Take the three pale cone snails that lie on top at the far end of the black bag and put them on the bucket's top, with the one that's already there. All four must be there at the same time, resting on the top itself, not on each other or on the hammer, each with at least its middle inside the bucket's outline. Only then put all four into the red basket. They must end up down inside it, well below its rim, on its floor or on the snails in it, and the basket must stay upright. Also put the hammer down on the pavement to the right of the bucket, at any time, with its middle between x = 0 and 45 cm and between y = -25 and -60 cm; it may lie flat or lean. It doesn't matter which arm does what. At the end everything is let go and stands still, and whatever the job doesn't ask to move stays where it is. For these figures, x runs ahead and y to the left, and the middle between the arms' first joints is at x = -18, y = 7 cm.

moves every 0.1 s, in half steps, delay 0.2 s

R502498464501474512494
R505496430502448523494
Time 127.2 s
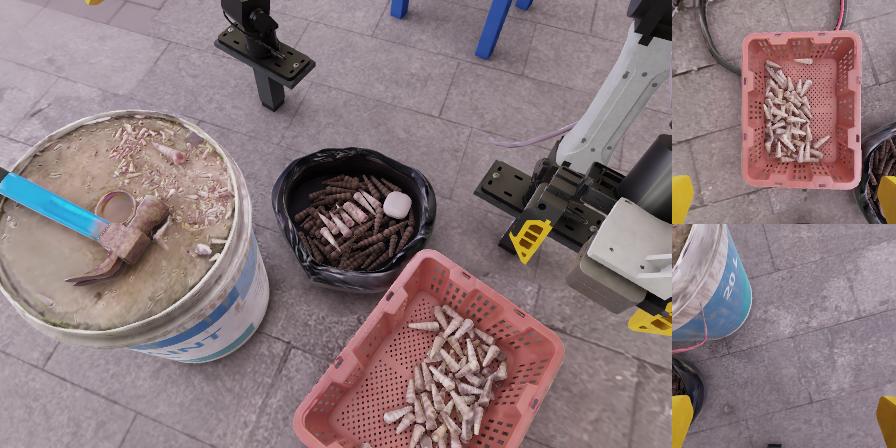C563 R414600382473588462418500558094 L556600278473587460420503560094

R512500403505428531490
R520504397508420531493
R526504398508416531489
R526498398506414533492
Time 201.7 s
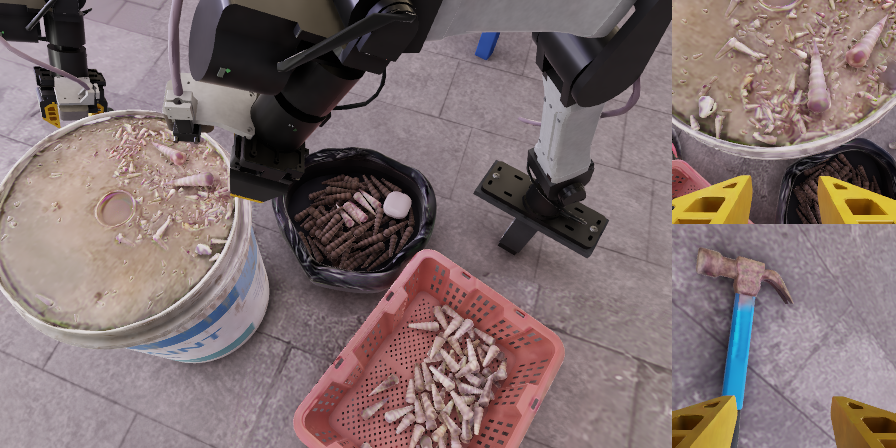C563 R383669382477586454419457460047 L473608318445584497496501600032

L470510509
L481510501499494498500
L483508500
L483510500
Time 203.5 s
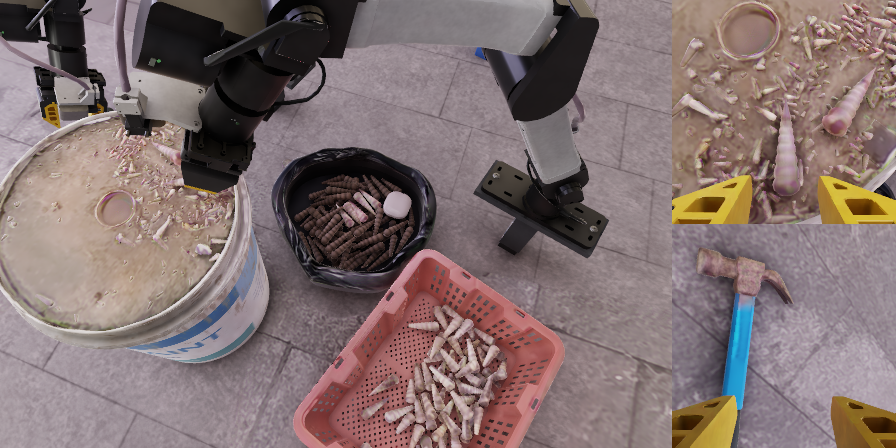C563 R383669382477586454419457460048 L460614322444583495494502600032

L504544499502498489500
L502536499501498492500
L502528499
L502524499
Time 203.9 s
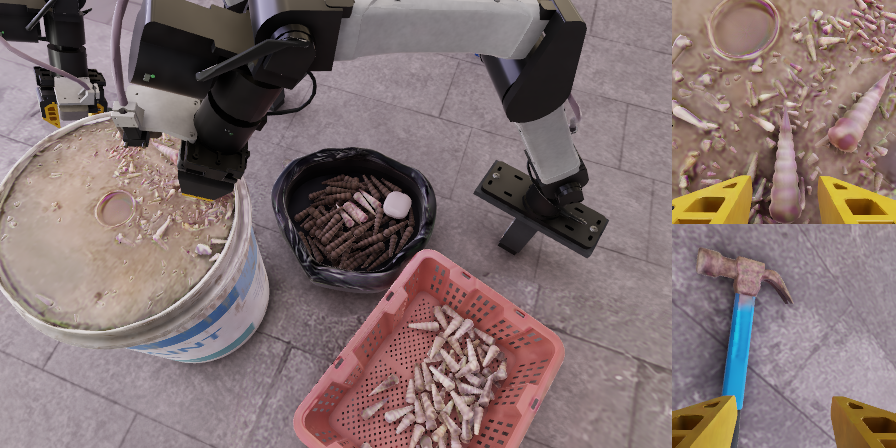C563 R383669382477586454419457460048 L460618321447584495493501600032

L502524499
L503522500
L502518499500500497495
L502510499500500497495
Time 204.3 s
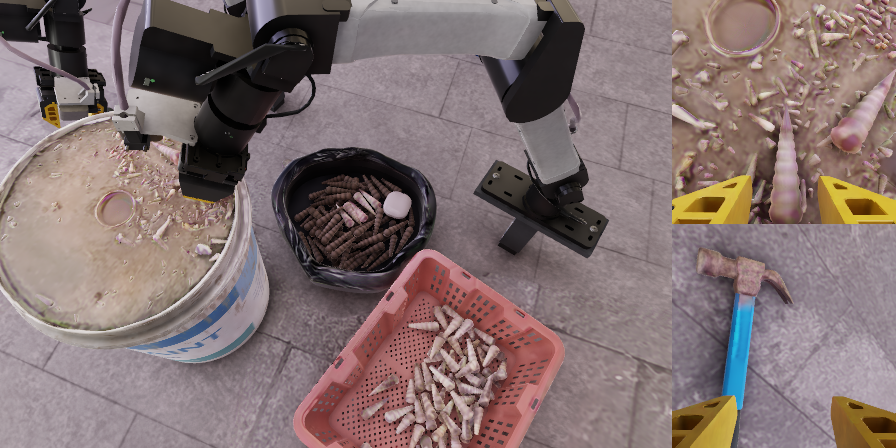C563 R383669382477586454419457460048 L460619321448585495493501600032

L503504500500500500490
L502498499500500500490
L503498500500500500490
L503498498500500500490
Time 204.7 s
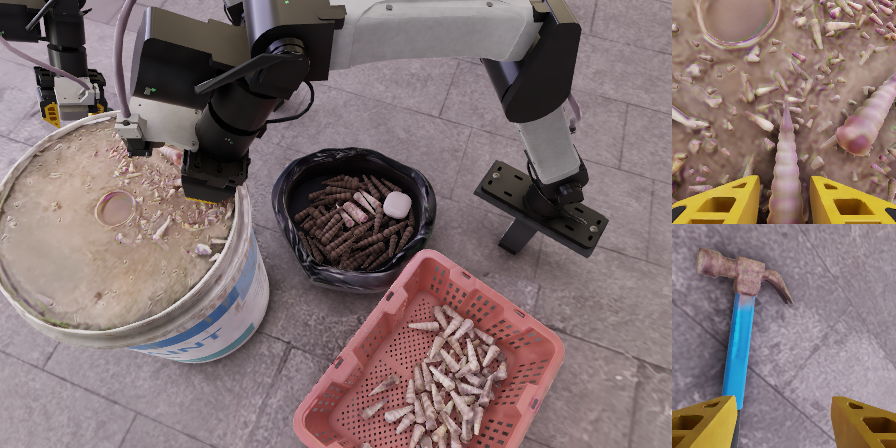C563 R383669382477586454419457460048 L459621322448585495493501600020

L503498498500500500492
L503498498500500500493
L503498498500500500495
L503498498500500500495
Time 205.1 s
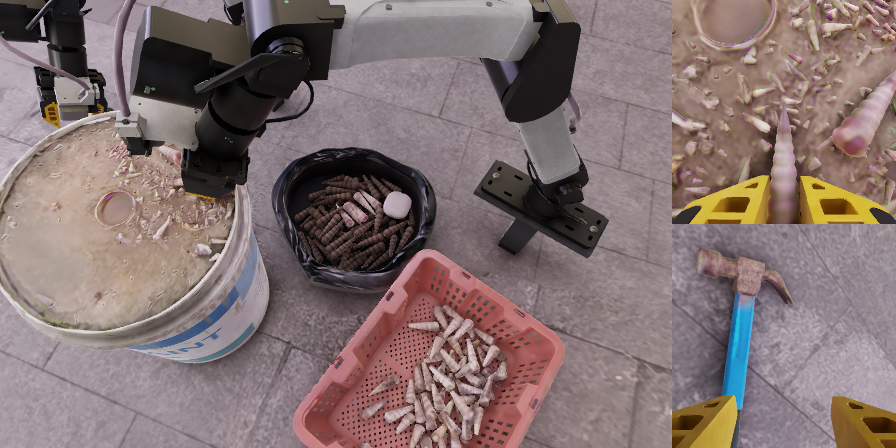C563 R383669382477586454419457460048 L459621322448585496493501600014

L503498498500500500505
hold
hold
hold
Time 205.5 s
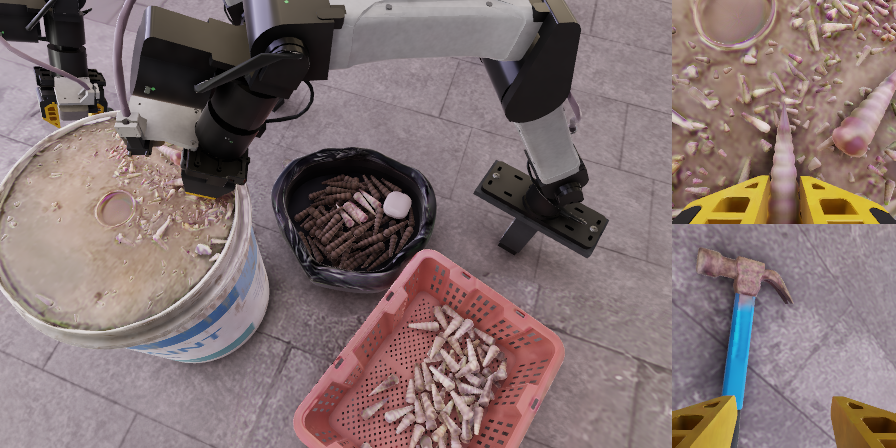C563 R383669382477586454419457460048 L459621322448585496493501600014

L507476503499500506500
L512452504498500511500
L526420506497502517500
L536388506496502525500
L568386488498500521500
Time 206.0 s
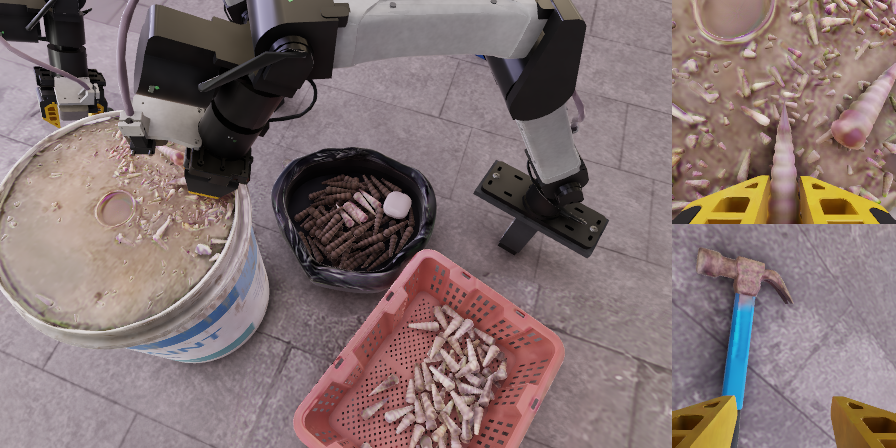C563 R383669382477586454419457460048 L461619322448585495493501600014

L594402470498498514500
L617434444500494503500
L625458428502492499500
L619470422500490500500
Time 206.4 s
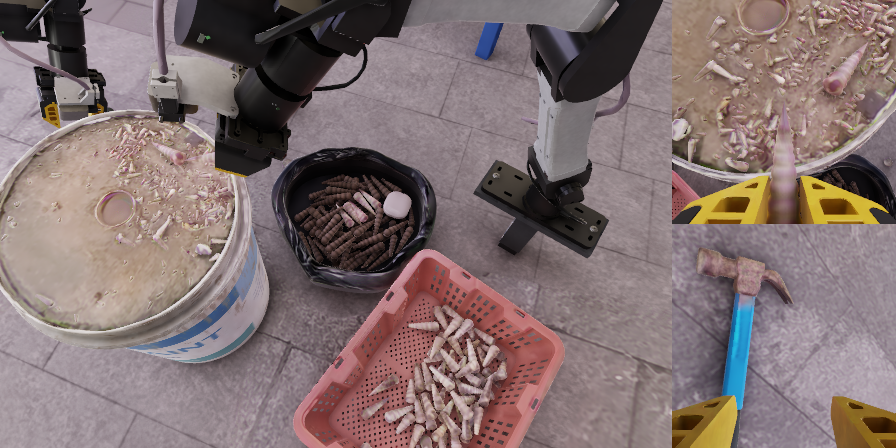C563 R383669382477586454419457460048 L476606318444582492489502599014

L608472421499490506500
L599496425499490508500
L594520428500490507500
L584558438502490506500
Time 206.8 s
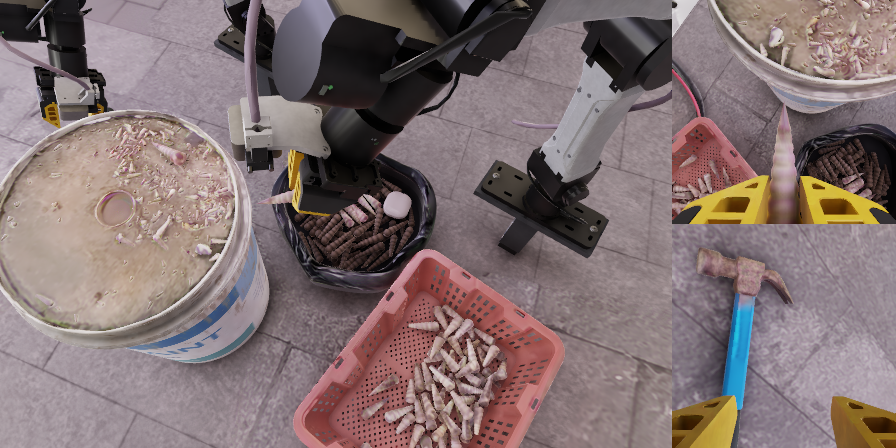C563 R383669382477586454419457460048 L497605303447584487477501597014

L574582445505490507500
L563604458506490505500
L555614463506490505500
L545620473508490504500
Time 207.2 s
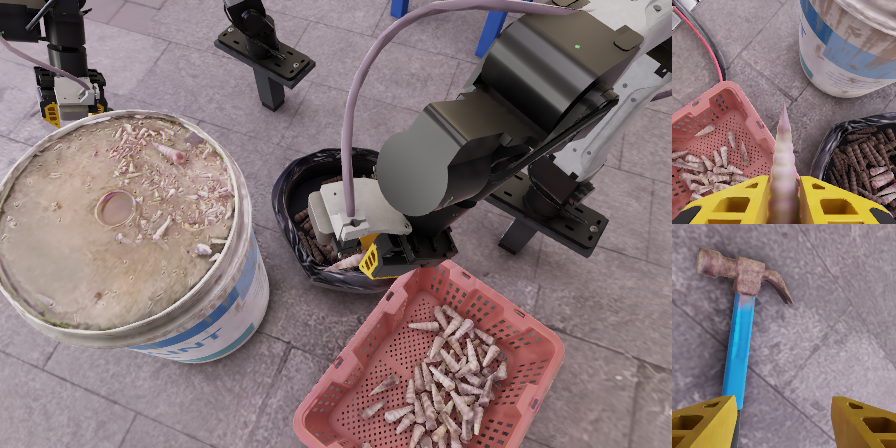C563 R383669382477586454419457460048 L512621291449584482466499594014

L537624476508490504500
L531624478508490504500
L531626478508490504500
L529632475510488503500
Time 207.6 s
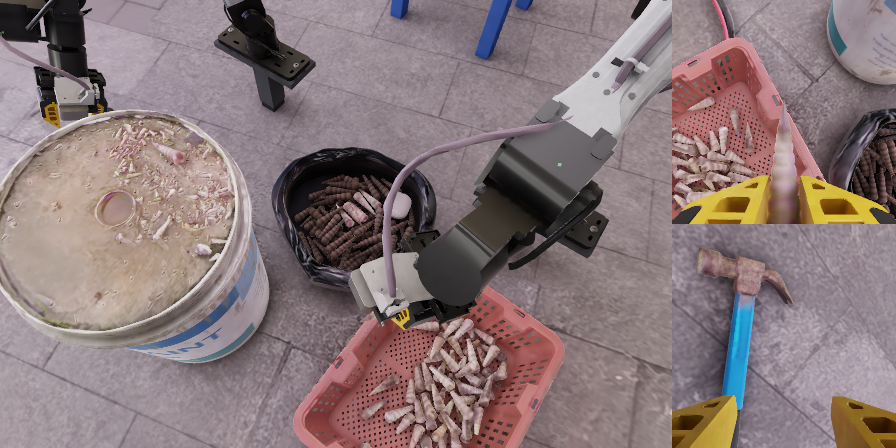C563 R383669382477586454419457460048 L520645286451585480458496591014

L529644475513488501500
L530650486516490498500
L529654496518492497500
L523638511518496494500
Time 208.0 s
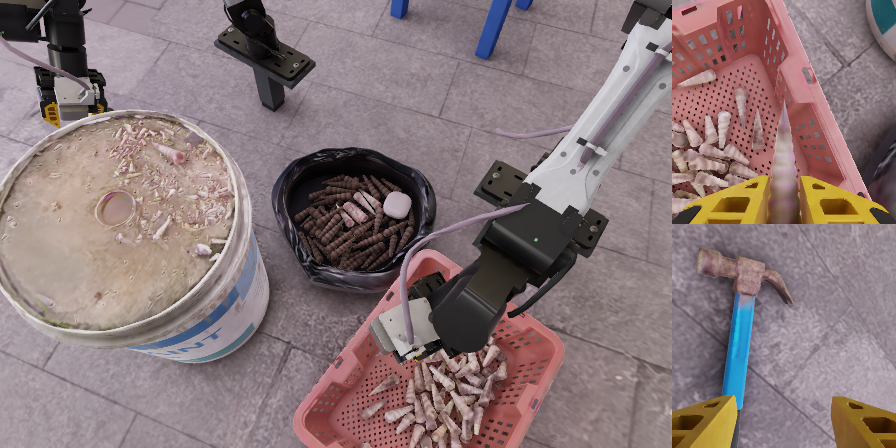C563 R383669382477586454419457460048 L526669281452585479450494587014

L519622516518498494500
L508590514513500498500
L504572509510500500500
L501554509510500500500
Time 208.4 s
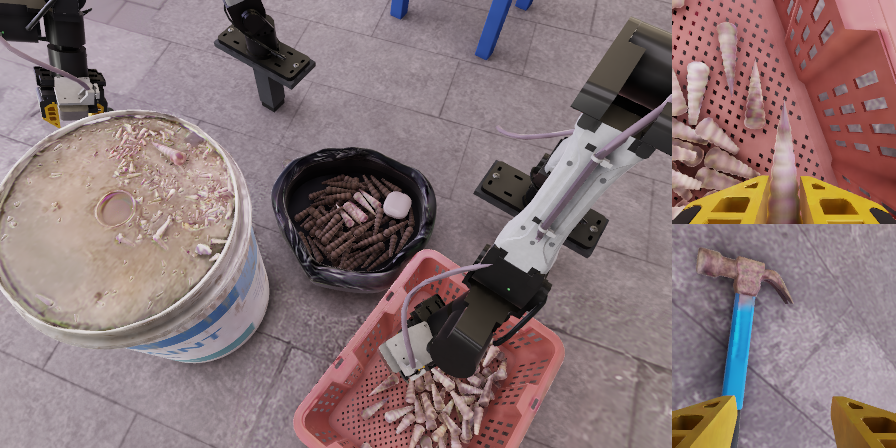C563 R383669382477586454419457460048 L531692283458589485448489585014

L501544509510500500500
L498526504507500503500
L494512499
L491502494501500504515
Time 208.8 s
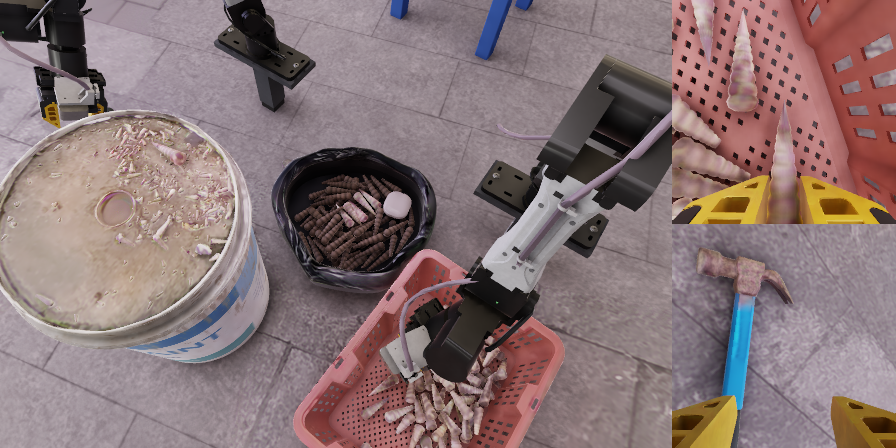C563 R383669382477586454419457460048 L532700286460591489448488584014

L491502494501500504515
L491502494501500504509
L491502494
L494500495
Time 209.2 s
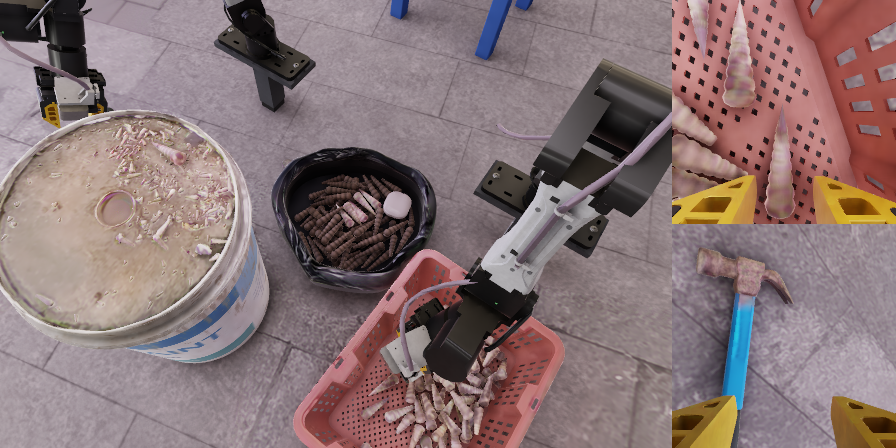C563 R383669382477586454419457460048 L532700286460591488448488584028

L493498493
L493496493
L493496493
L493496490
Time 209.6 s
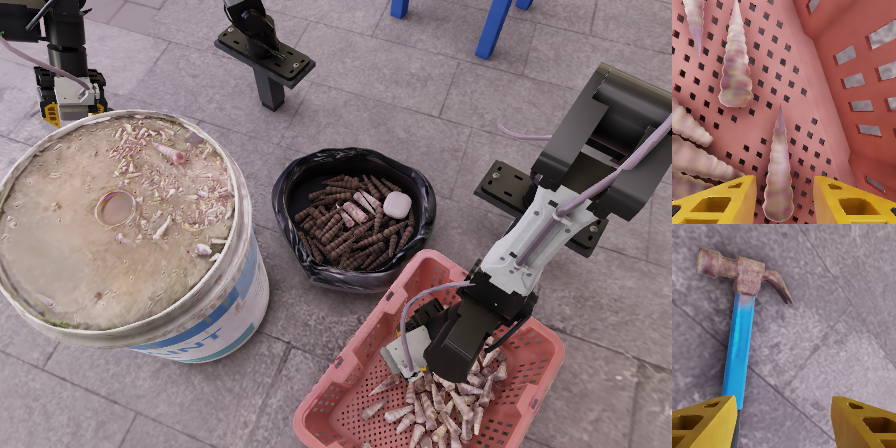C563 R383669382477586454419457460048 L532701286459591490448486584028

L494496492
L497498495
hold
L499480498500502503500
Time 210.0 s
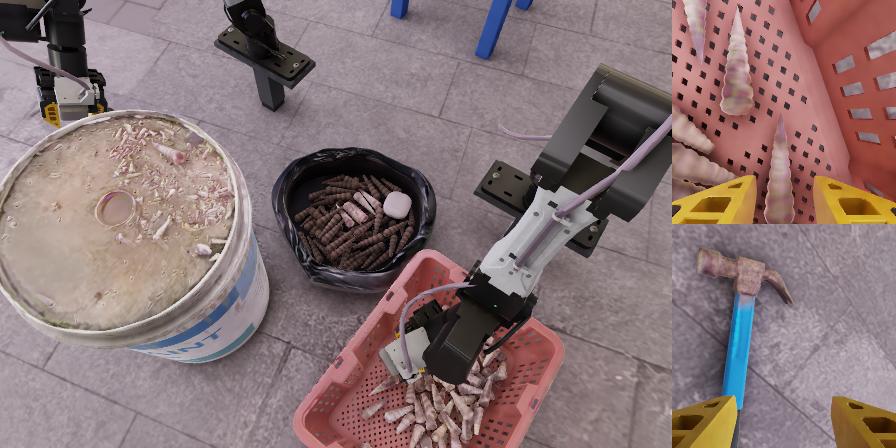C563 R383669382477586454419457460048 L531700286458590489448486584028

L498460501
L499426506500510503500
L492394503495518506500
L483360490487526509500
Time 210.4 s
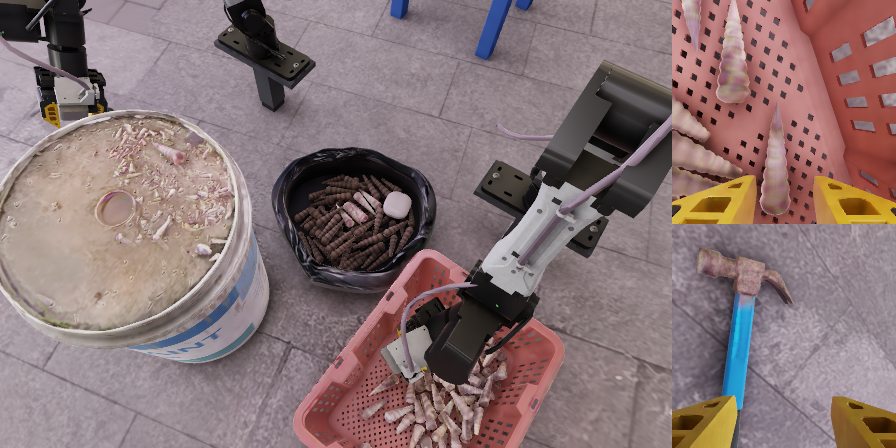C563 R383669382477586454419457460048 L533698288460592494448483584028

L477340482484532512500
L467330484479536512500
L459330490478538513500
L452338505479540512500
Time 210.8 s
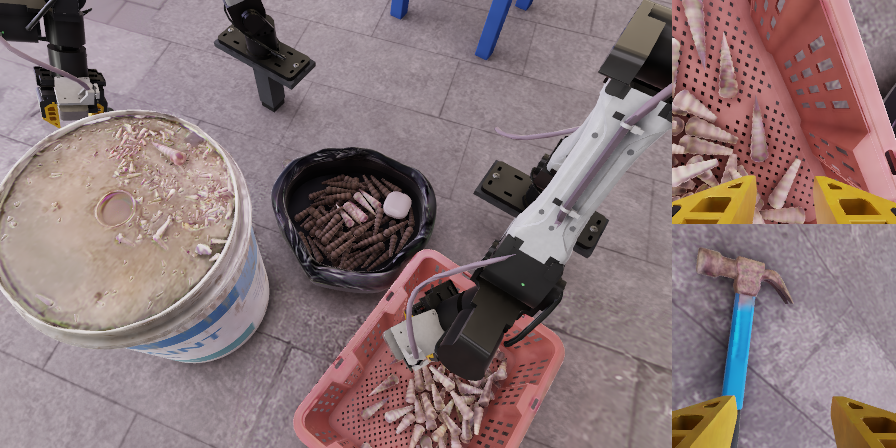C563 R383669382477586454419457460048 L532678288459591498456483588028

L447342518483542510500
L443344526483544510505
L440342526481542511505
L426344528479544512500
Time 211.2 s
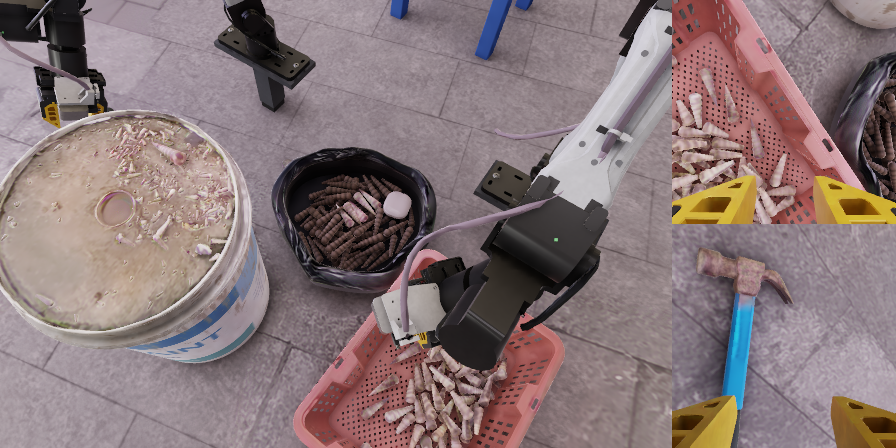C563 R383669382477586454419457460048 L526653289456590501472486595029

L416348533479546515500
L395372545480544517500
L385396555487542516500
L379422571493538515500
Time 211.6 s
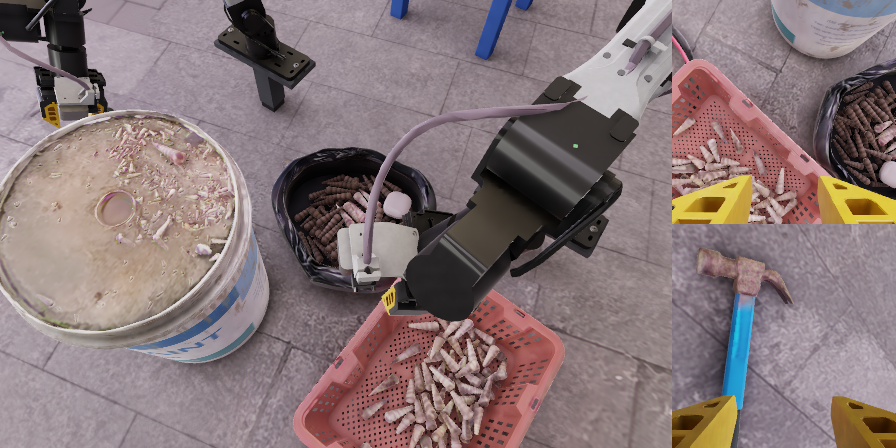C563 R383669382477586454419457460048 L511623293450586502496496600032

L378438577497534517500
L380458590500530514500
L381470595504526512500
L380484597505524511505
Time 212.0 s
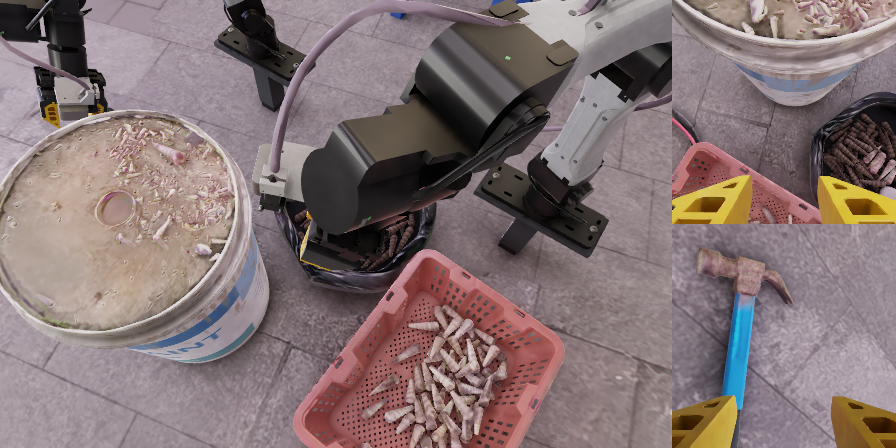C563 R383669382477586454419457460048 L492612302443582508514501599032

L380492597505522511505
L396500589506520508500
L409504579505518507500
L429500563503514505500
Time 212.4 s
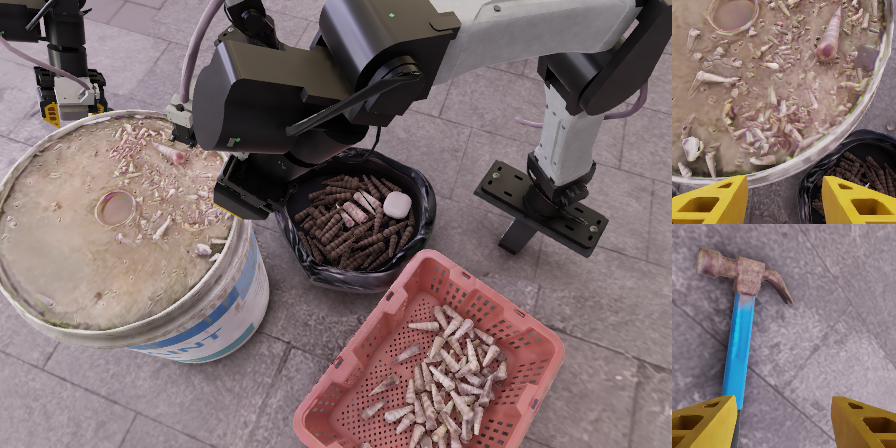C563 R383669382477586454419457460048 L472610317440578517529501596037

L441498552502512506500
L468498538502508503500
L487500526
L497498520
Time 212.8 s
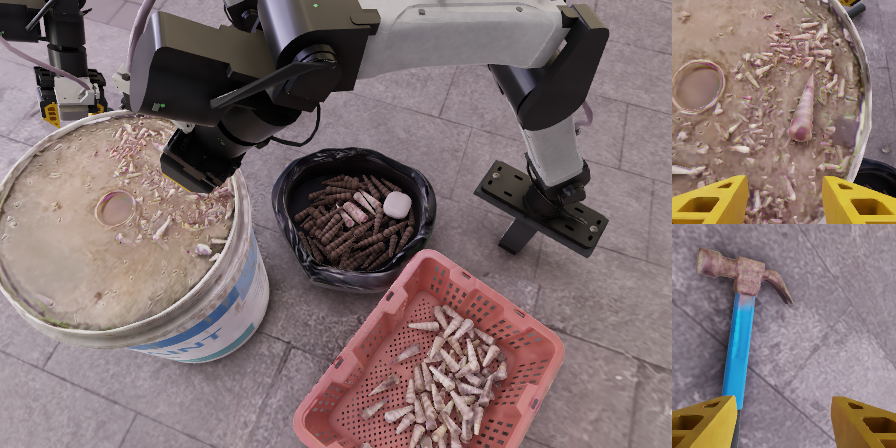C563 R383669382477586454419457460048 L459610326438575523536502593037

L500498517
L500500517
L500500517
L500500514
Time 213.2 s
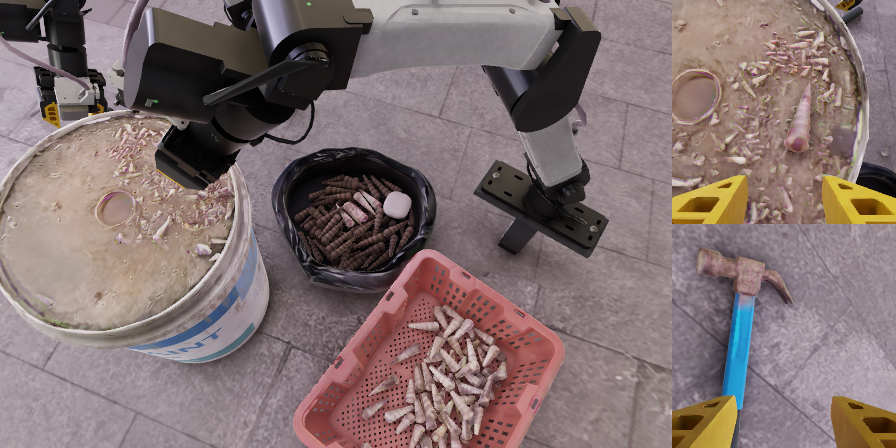C563 R383669382477586454419457460048 L458610326438575523536501593037

L500500510
L501502504
hold
hold
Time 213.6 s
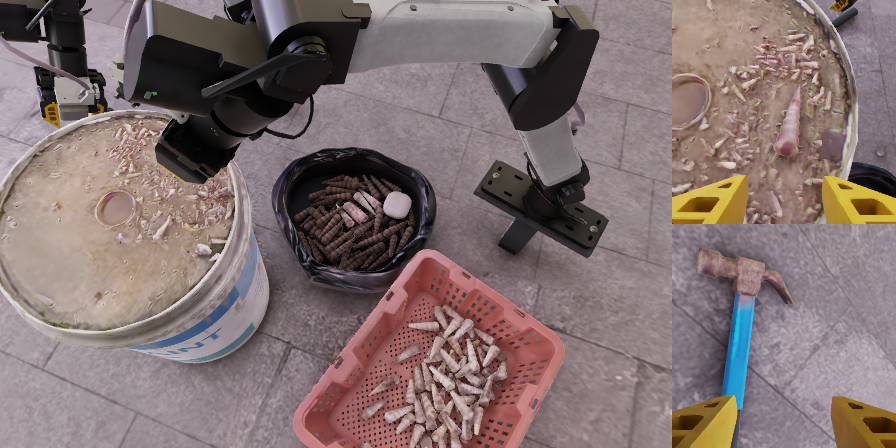C563 R383669382477586454419457460048 L458610328438575524537501593037

hold
L476514507500500503500
L452526515499498506500
L448542517
L462550515499498498500
L483548504498496494500
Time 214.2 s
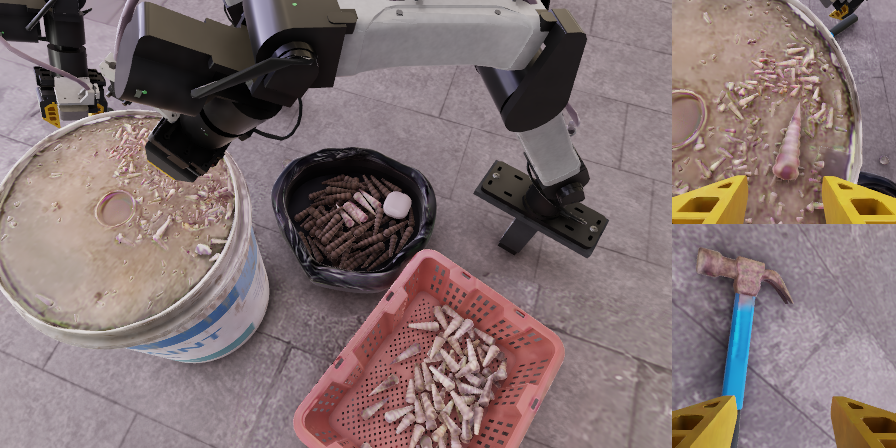C563 R383669382477586454419457460048 L452613331436573525538501592037

L494554499497496490500
L499546496497496490500
L498534494497496492500
L500524493497496495500
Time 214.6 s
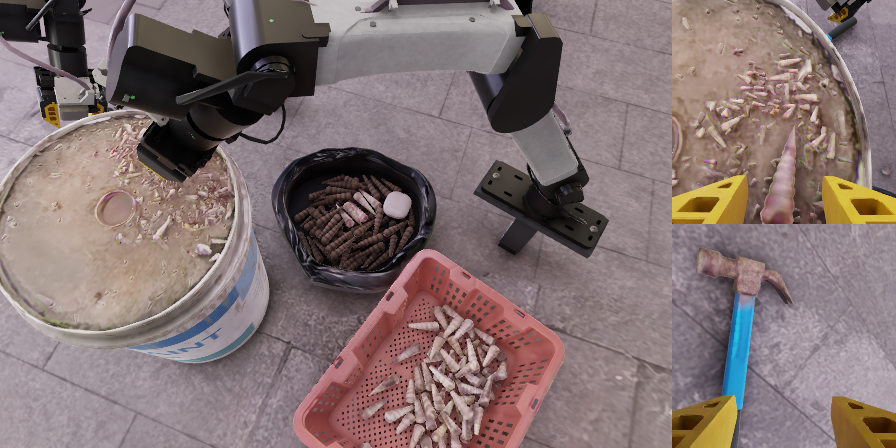C563 R383669382477586454419457460048 L450617333437574526539500592037

L501520492
L501520492
L501518492
L501512494498498497495
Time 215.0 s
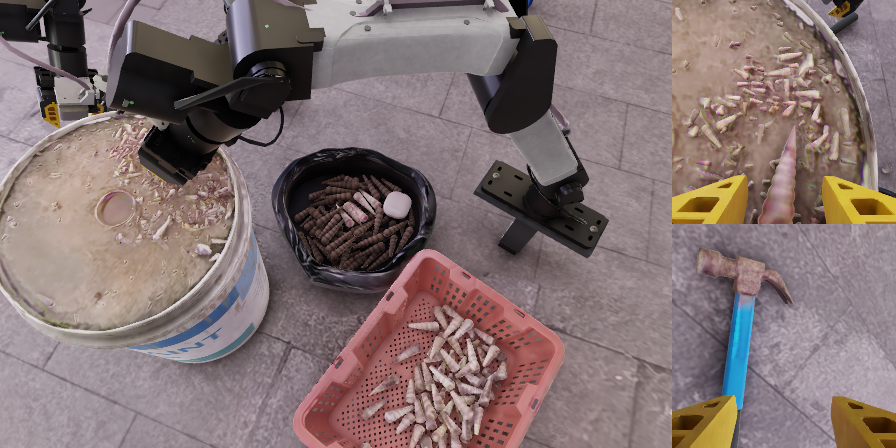C563 R383669382477586454419457460048 L450618333438574526538500592037

L501506494499498498495
L500504497500500500490
L502504499500500500490
L502500499500500500490
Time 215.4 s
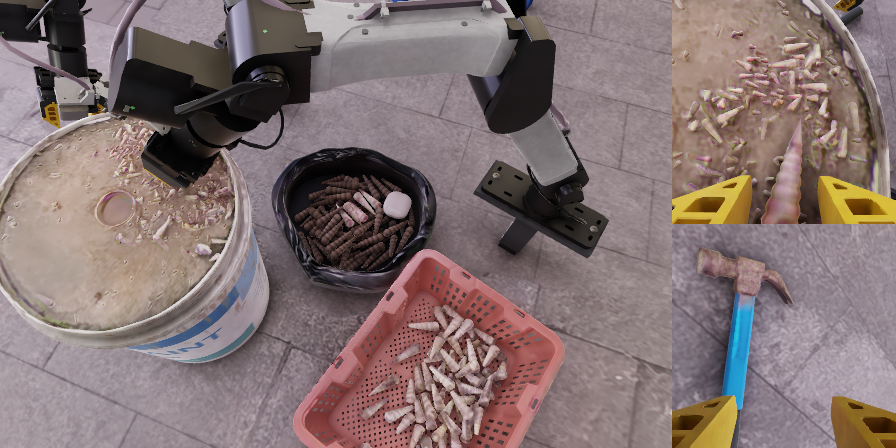C563 R383669382477586454419457460048 L450620332439575524537501593029

L503500498499500498490
L502500496499498498490
L502500496500498500492
L502500496500500500493
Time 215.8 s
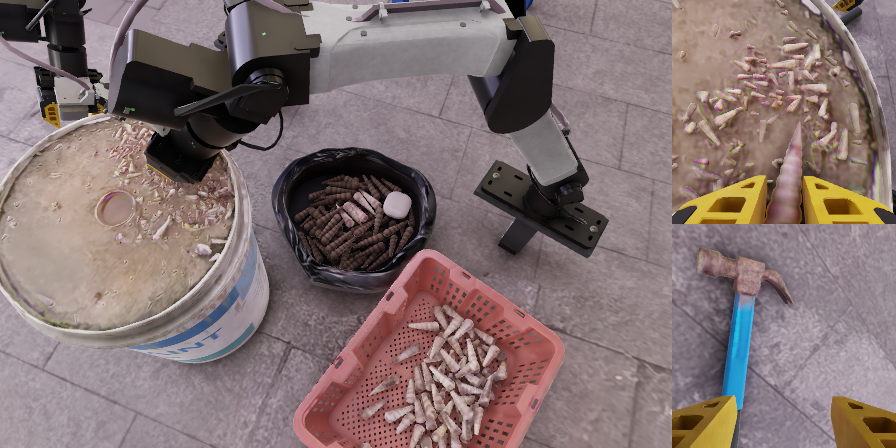C563 R383669382477586454419457460048 L450620332438575525538500593016

L502500496499500498493
L502500496500500500495
L500500497500498500505
hold
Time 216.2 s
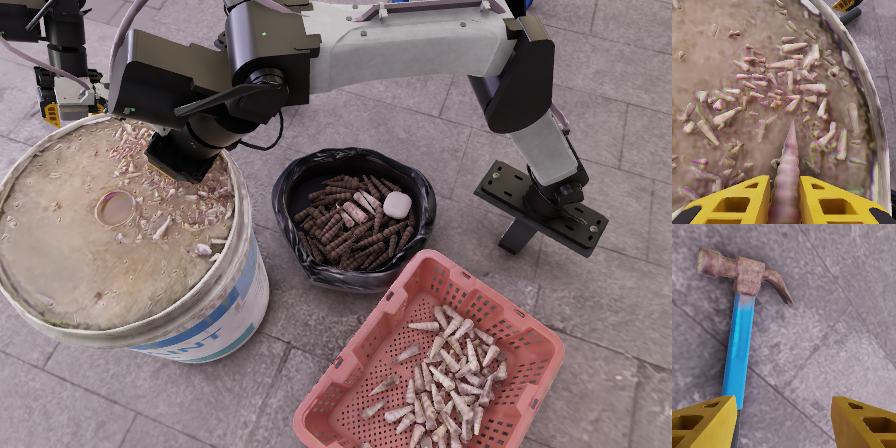C563 R383669382477586454419457460048 L450620333438575525538500593014

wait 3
L506478501498500504500
L511454502497500510500
L527424503496500515500
L540394504494500519500
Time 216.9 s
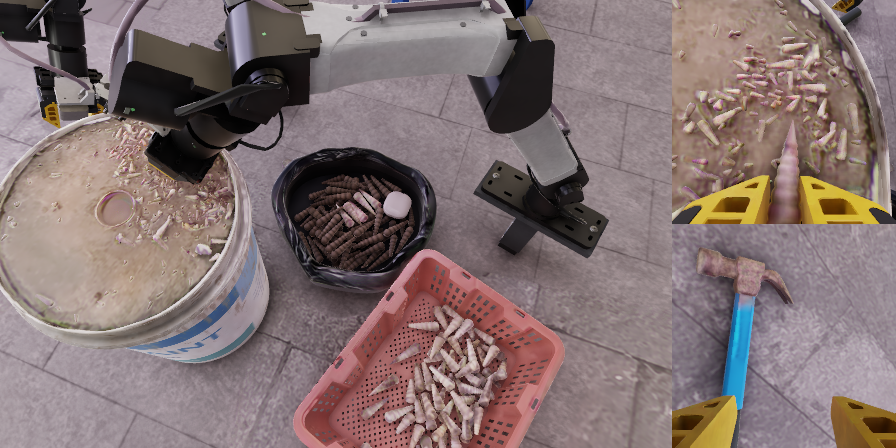C563 R383669382477586454419457460048 L450620332438575524537500593014

L572386491496496515500
L599392476497492510500
L624422453499486498500
L636444435497482492500
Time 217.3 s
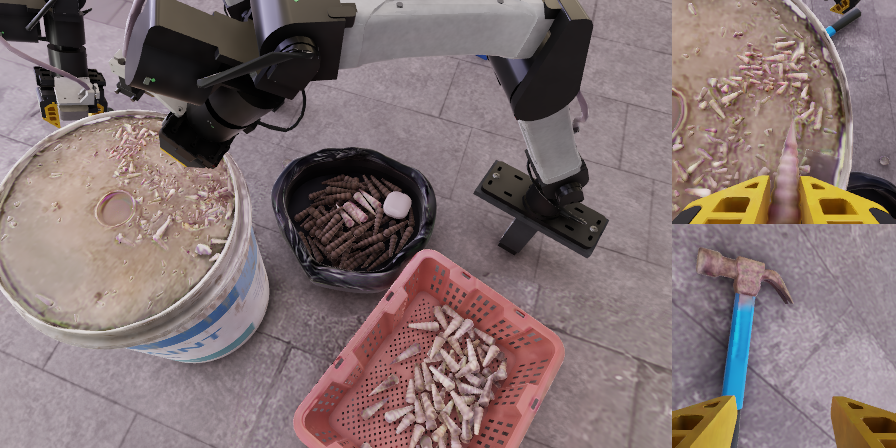C563 R383669382477586454419457460048 L460610332437575521535502594014

L635460428496480491500
L629462426494480492500
L618468424493480497500
L608476423490478500500
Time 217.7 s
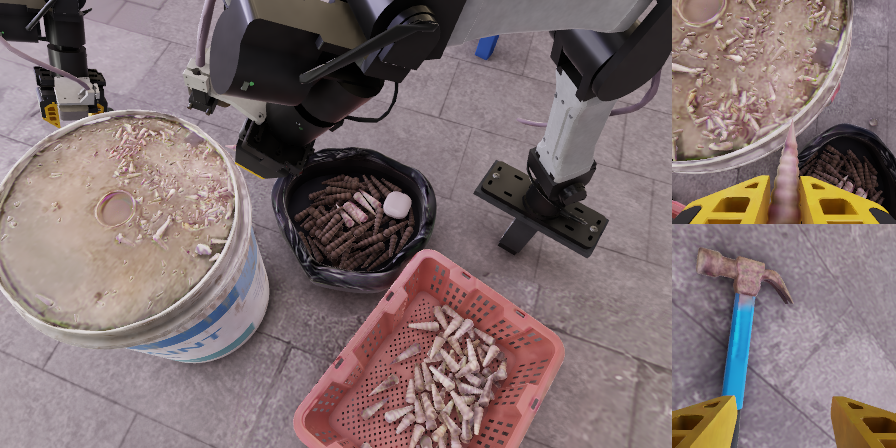C563 R383669382477586454419457460048 L484606320444582513521499598014

L600504426491476501500
L595526430494474502500
L588556437498470504500
L584576442502468506500
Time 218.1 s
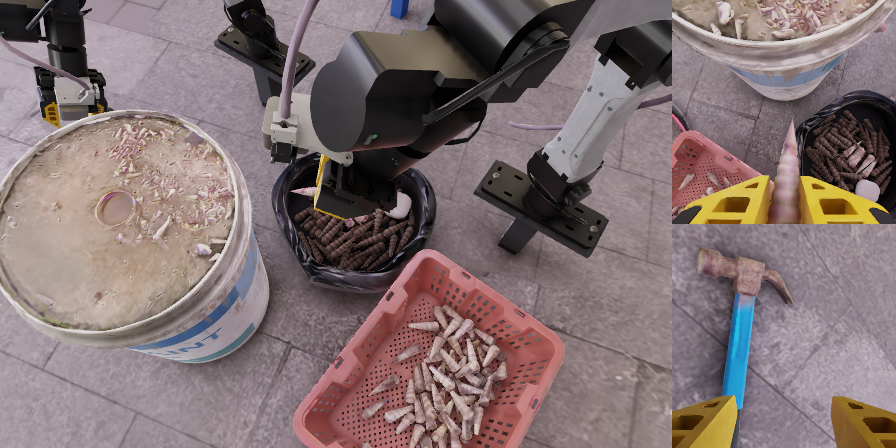C563 R383669382477586454419457460048 L502610306446584502503500600014

L575594454505468504500
L565602461508466504500
L554612469510466503500
L548616471510466503500
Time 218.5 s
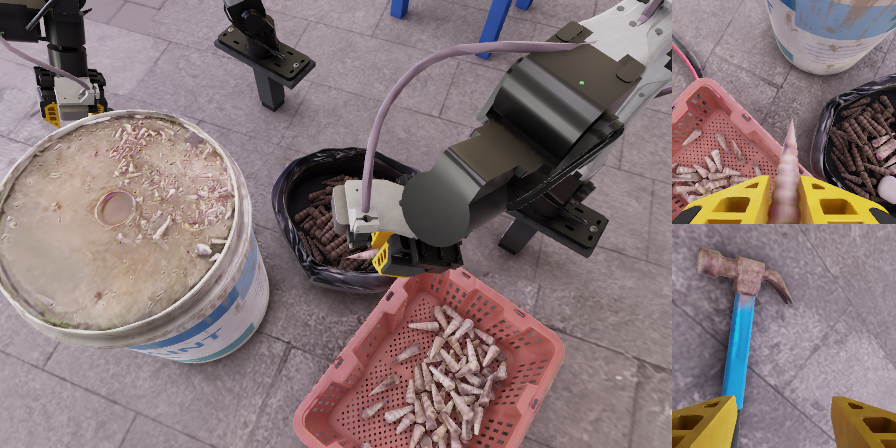C563 R383669382477586454419457460048 L516628296447585492484499599014

L544618471510466503500
L542618470509464506500
L540618469509464506500
L537624469511466505500
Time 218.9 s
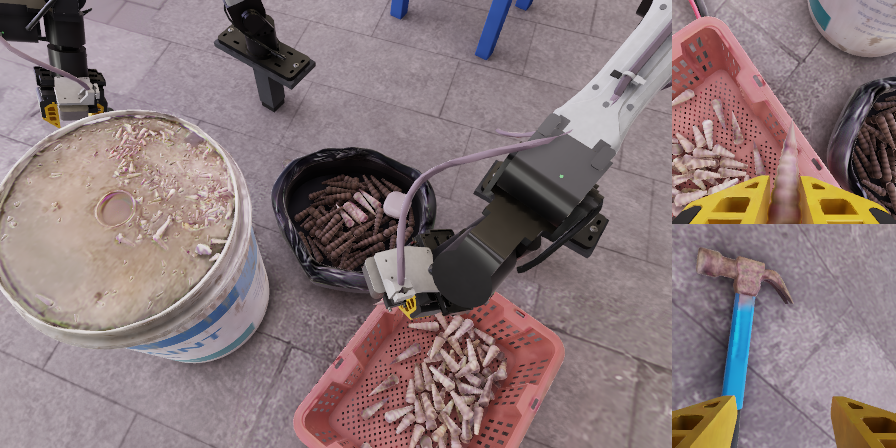C563 R383669382477586454419457460048 L524649291449585486468496595014

L534638483514472500500
L537646496518480494500
L531632510519488492500
L525614514517492493500
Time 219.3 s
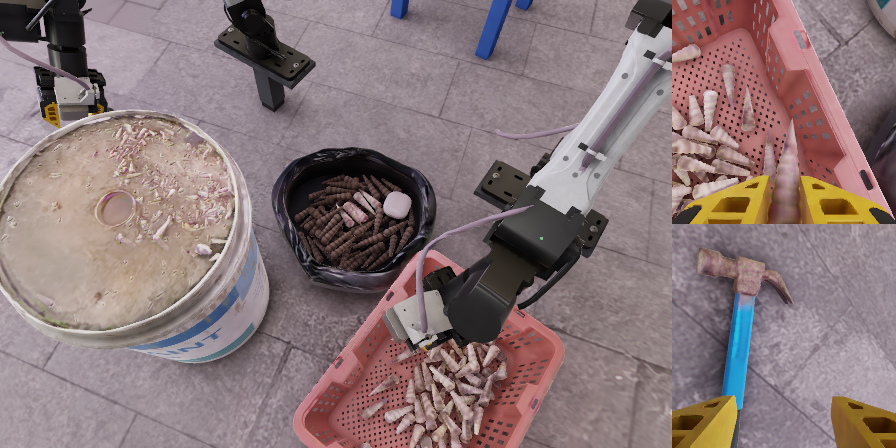C563 R383669382477586454419457460048 L531676287452586481451492587014

L513584511510496497500
L507566510509498499500
L506550508508498497500
L505540507508500497500
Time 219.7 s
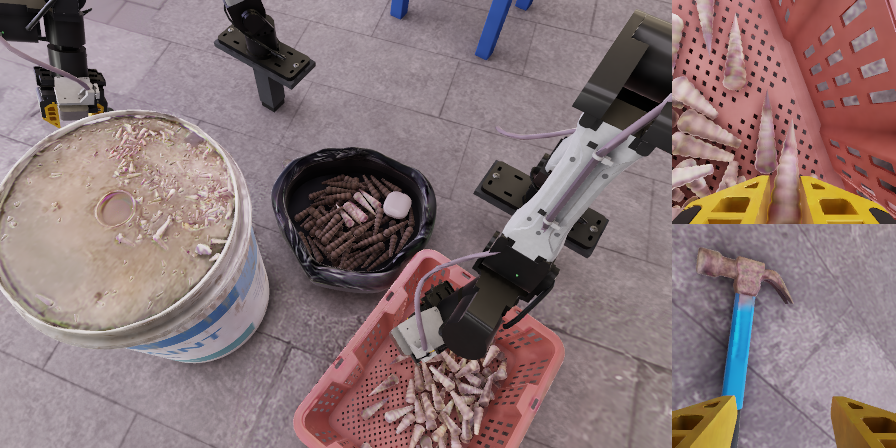C563 R383669382477586454419457460048 L535693290457589486448488585014

L498522501
L495508496
L491498491499500506515
L491496491499500506515
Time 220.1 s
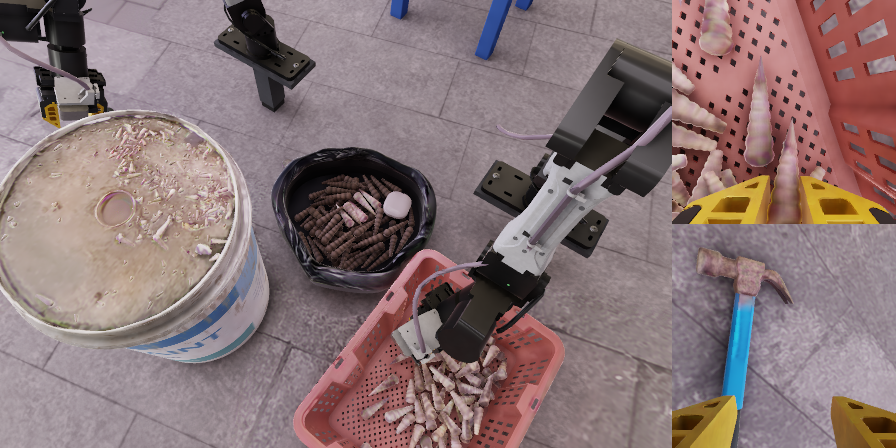C563 R383669382477586454419457460048 L537699292460591490448487584014

L491498491501500504509
L491496491
L490496493
L489494491
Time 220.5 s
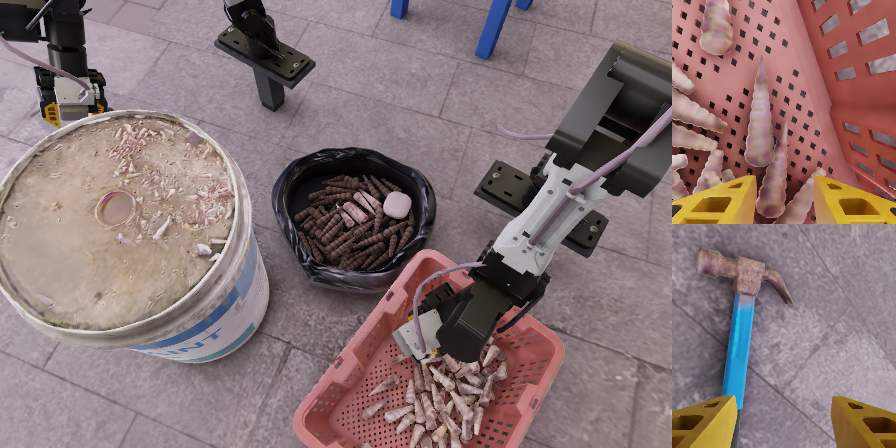C563 R383669382477586454419457460048 L537700292460591489447487584028

L489494491
L489494491
L491496494
L496498498
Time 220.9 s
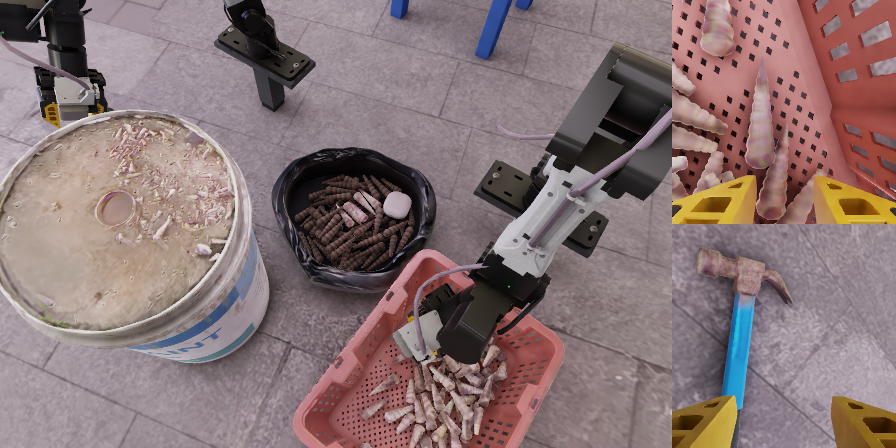C563 R383669382477586454419457460048 L536699292459591490448486584028

hold
L495480493495500503500
L492462489492500506500
L499438498495502503500
L507422507498502501500
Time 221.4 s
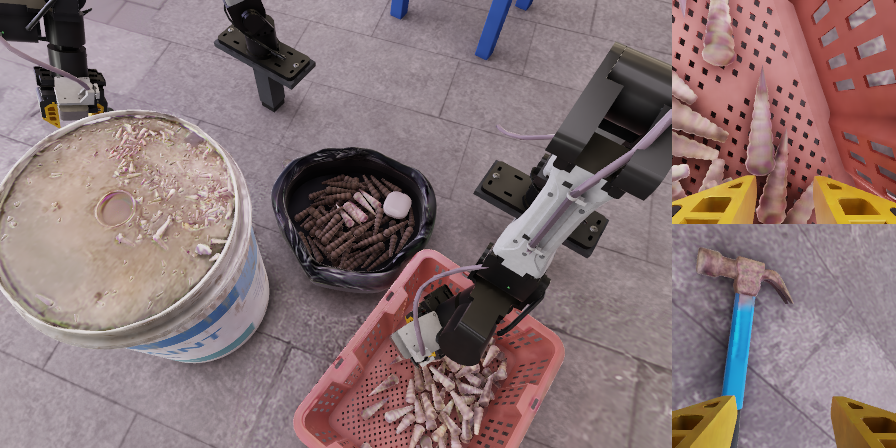C563 R383669382477586454419457460048 L536699291458590489448486584028

L511394505495502503500
L509372496490502507500
L504354482482502513500
L499350474479504515500
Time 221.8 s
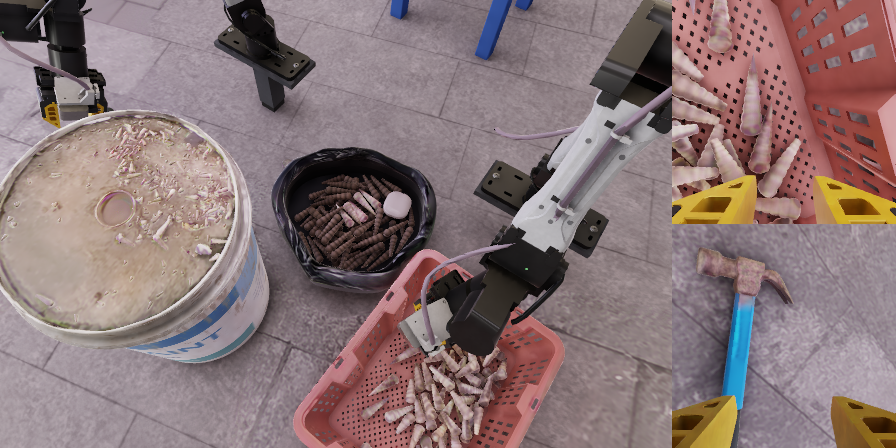C563 R383669382477586454419457460048 L539684295460591493447483583028

L494364467474504516500
L489378464472504515500
L493424476480504510500
L496462488489504505500
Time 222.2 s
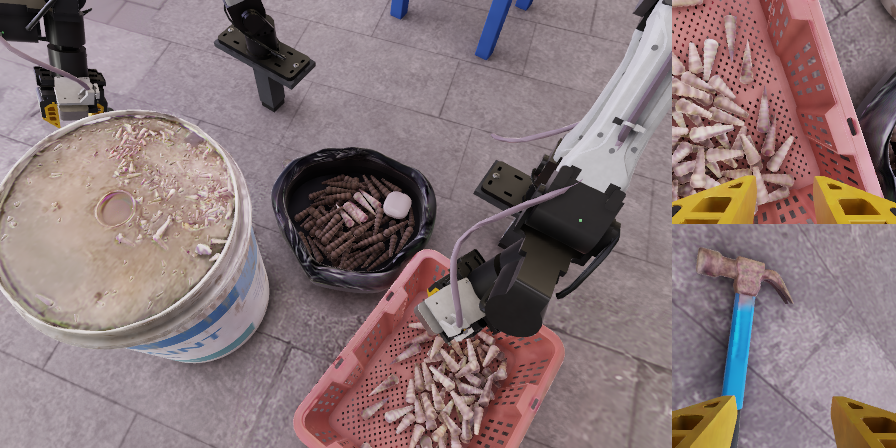C563 R383669382477586454419457460048 L539661290453586483447488584028

L502488499
L501492502
L501492502
L503492500
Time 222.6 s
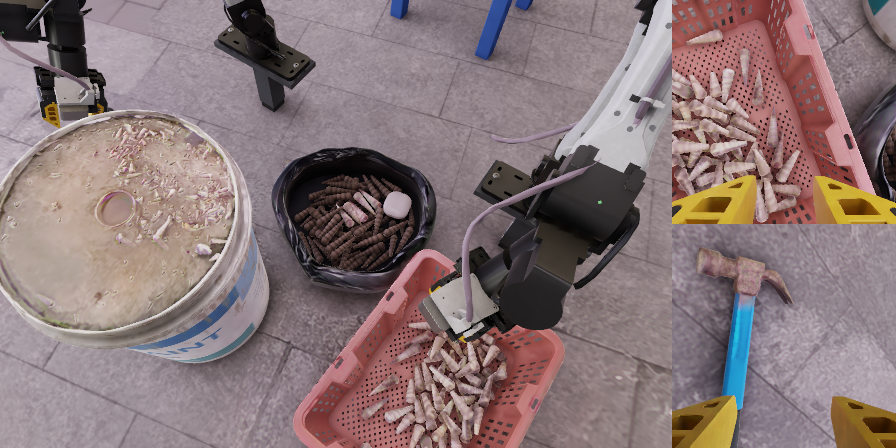C563 R383669382477586454419457460048 L538657288451585480447489584028

L502490499
L499490498
L499492498
hold
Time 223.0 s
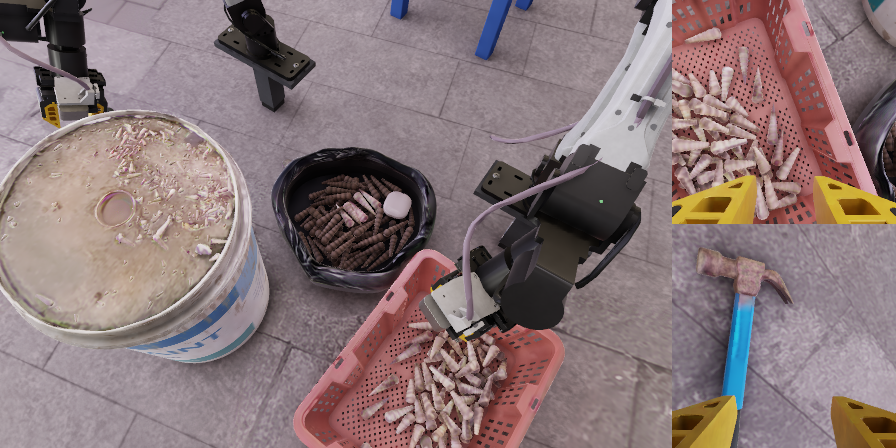C563 R383669382477586454419457460048 L539657289451585480448490585028

hold
hold
hold
hold
